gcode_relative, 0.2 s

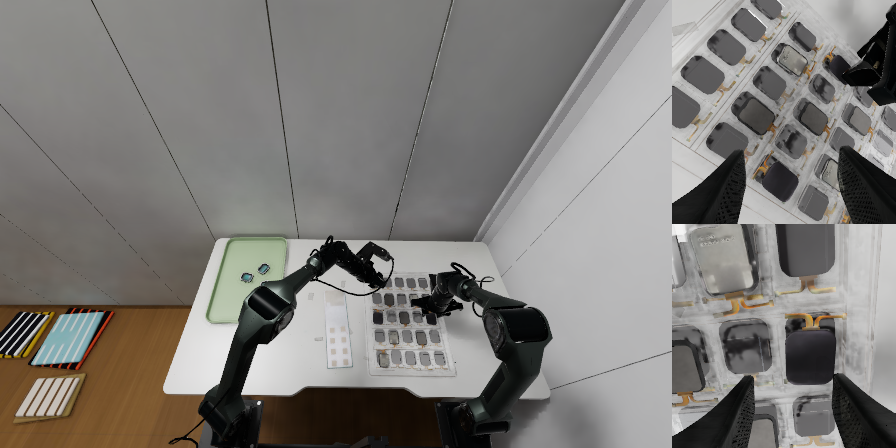R 311 -286 56, 0 0 -100, -7 -100 0, 43. L 374 -96 163, 2 -66 -75, -74 -52 43, 49. Camera -78 52 977, 65 0 -76, 1 -100 1

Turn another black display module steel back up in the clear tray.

T1 G91 G1 X-1.2 Y-0.2 Z-1.5 A0.0 B0.0 C0.0 S42.6
T2 G91 G1 X1.9 Y-2.1 Z3.5 A-0.9 B0.9 C1.5 S47.3
